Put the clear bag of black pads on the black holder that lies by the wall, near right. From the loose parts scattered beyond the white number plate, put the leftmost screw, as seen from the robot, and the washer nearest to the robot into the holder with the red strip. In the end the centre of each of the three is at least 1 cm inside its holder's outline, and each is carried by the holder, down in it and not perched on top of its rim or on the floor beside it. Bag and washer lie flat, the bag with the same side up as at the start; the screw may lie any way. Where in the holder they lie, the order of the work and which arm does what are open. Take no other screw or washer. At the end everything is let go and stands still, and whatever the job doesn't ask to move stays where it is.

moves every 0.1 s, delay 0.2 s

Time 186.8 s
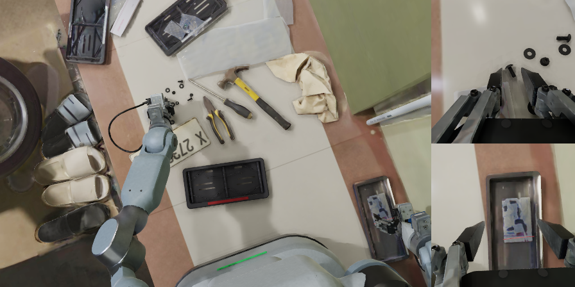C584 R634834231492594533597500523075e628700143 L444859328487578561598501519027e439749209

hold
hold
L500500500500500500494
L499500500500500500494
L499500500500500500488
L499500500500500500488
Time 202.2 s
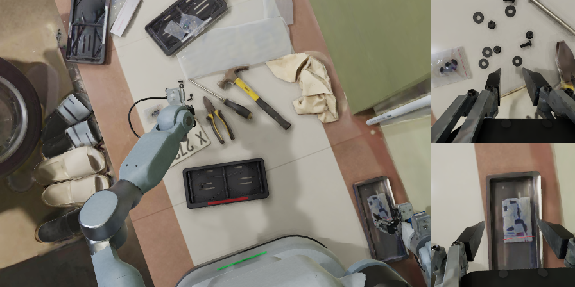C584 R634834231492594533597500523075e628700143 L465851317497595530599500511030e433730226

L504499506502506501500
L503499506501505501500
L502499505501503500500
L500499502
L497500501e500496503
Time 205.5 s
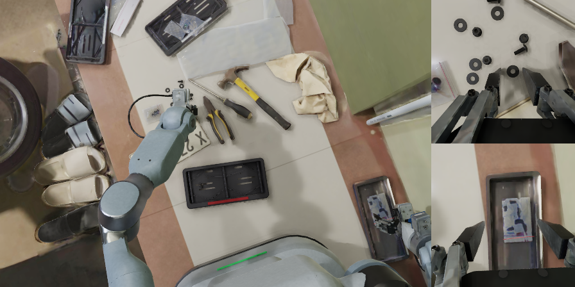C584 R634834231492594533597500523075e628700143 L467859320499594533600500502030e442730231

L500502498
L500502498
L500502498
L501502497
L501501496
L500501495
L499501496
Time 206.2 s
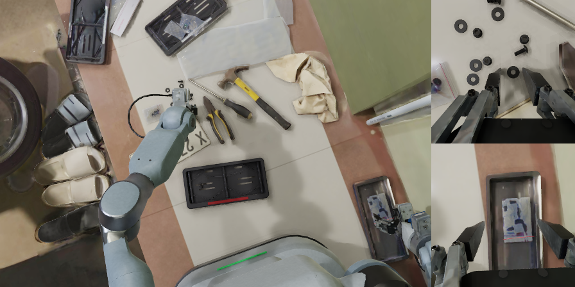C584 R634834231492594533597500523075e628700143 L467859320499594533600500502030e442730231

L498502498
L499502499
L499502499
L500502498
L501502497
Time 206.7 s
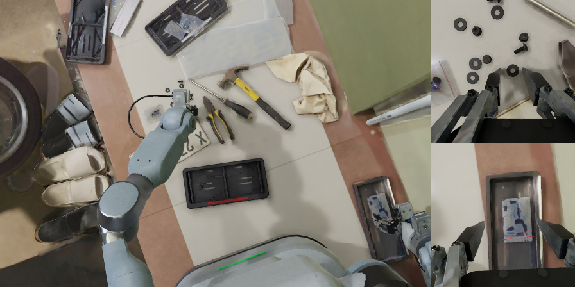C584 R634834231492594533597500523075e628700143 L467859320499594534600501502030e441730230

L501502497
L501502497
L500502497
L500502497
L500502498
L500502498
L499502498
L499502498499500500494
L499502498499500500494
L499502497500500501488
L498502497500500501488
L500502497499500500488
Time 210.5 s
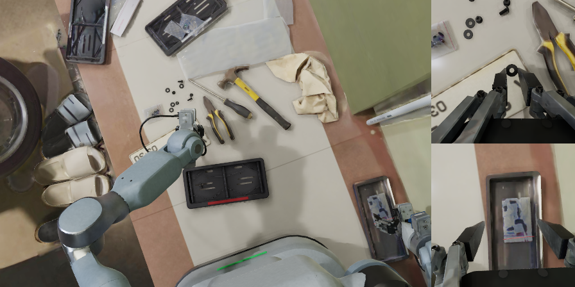C584 R634834231492594533597500523075e628700143 L475847299499595532600501501017e421726221

L515501461
L512501474
L510500476
L509498472
L514500461
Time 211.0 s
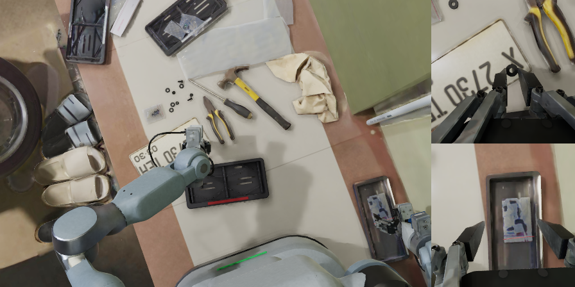C584 R634834231492594533597500523075e628700143 L479846285498594533600501502017e418728216

L512501474
L511500475
L510499471
L514500461
L510501474
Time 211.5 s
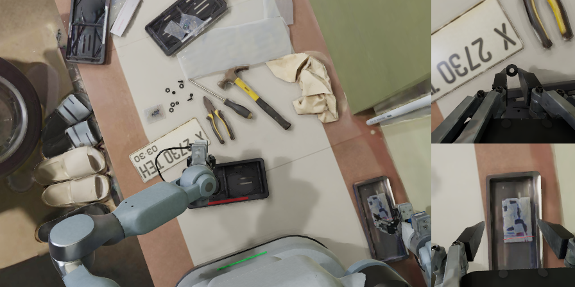C584 R634834231492594533597500523075e628700143 L484846273498594533600501502017e416729212

L510501476
L510501471
L513503463
L509502474
L506508484e502509490
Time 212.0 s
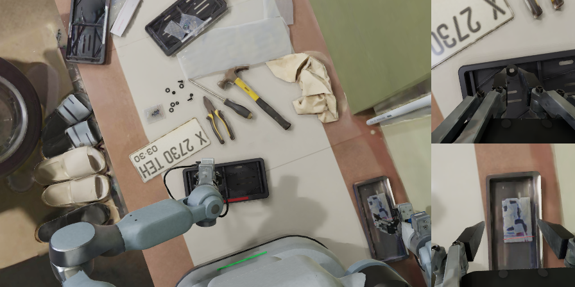C584 R634834231492594533597500523075e628700143 L490846259499594533600501502017e415733208

L504512488e504511491
L503515486
L503512490
L503509492
L503508495
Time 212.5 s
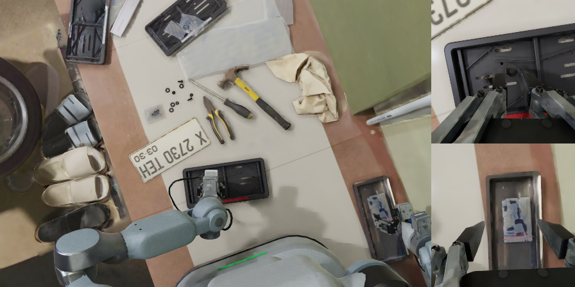C584 R634834231492594533597500523075e628700143 L492851252499594533600501502017e416736204

L502508497
L502508497
L501508497
L502508498
L501506498
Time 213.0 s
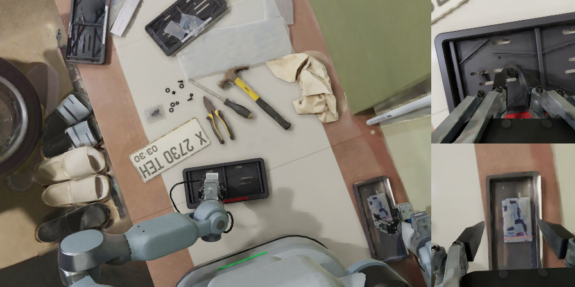C584 R634834231492594533597500523075e628700143 L492855251499595533600501502017e418738204

L501503499
hold
hold
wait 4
L500500499500500500514
L500500499500500500514
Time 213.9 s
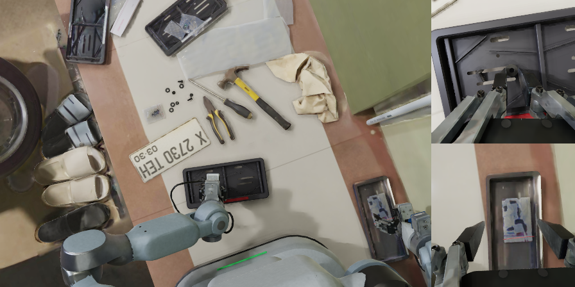C584 R634834231492594533597500523075e628700143 L493856250499595533600501502017e418739203

L500500500500500500511
hold
hold
hold
hold
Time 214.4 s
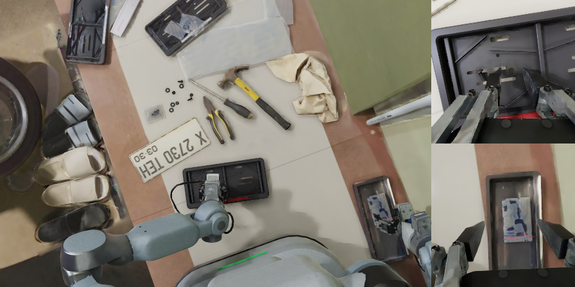C584 R634834231492594533597500523075e628700143 L493856250499595533600501502030e418738203

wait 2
L500491500
L500482500
L500466501
L500456502
L502452503
L502453502
L501471502
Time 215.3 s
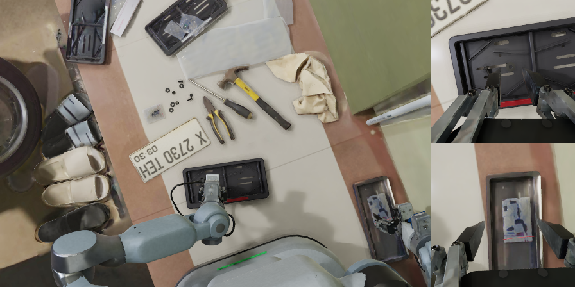C584 R634834231492594533597500523075e628700143 L493841250498595532600501502030e414734204

L501489502
L498499500
L498499500
L498499500
L498499500
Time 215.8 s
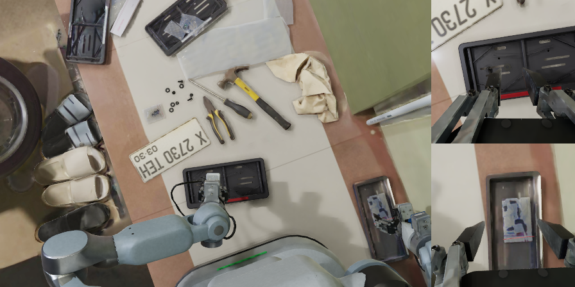C584 R634834231492594533597500523075e628700143 L493834250499594533600500502030e411731204

L498500500
L498500500
hold
hold
hold
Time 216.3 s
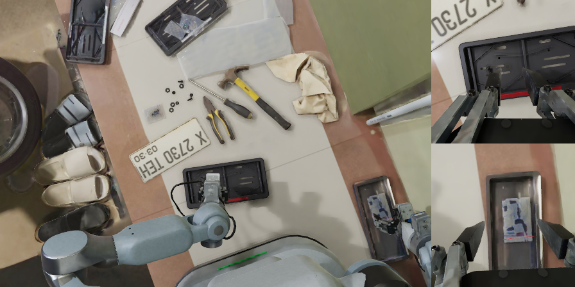C584 R634834231492594533597500523075e628700143 L493834250499594533600500502030e411731204

hold
hold
hold
hold
hold
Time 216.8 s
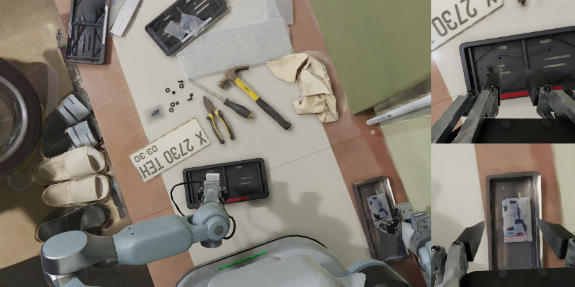C584 R634834231492594533597500523075e628700143 L493834250499595533600500502030e411731204

done
